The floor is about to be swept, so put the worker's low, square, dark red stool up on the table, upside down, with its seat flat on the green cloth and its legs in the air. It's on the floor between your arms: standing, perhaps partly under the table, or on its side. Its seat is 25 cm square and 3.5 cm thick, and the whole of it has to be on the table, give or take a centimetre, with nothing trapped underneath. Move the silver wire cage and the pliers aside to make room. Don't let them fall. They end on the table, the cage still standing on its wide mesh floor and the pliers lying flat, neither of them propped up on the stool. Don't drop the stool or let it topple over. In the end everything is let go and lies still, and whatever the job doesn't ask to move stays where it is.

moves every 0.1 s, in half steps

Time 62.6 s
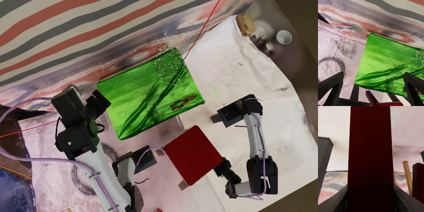C580 R584784216460576552419497442045 L437660282481585549576481562089

R507374429468478543490
R503370436467478548490
R497372446469478549490
R494362446465478551490
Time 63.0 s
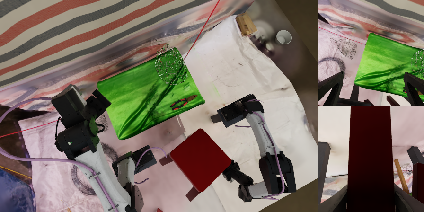C580 R590775211452578540423484438045 L437660282481585549576481562089

R491356447461476554490
R486362451465480551490
R482354453463480555490 L514494497507496488500
R479350458459480557490 L527488495516494479500
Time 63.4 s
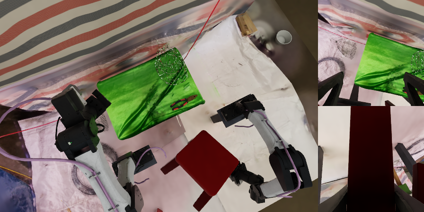C580 R594764209442577527429468437045 L437660282481585550575480563089

R476356471465482556490 L530486493517494477500
R471348475461482558490 L539484491520494472500
R467344474458480559490 L543486492521494466500
R465352480464482557490 L539492494518494469500
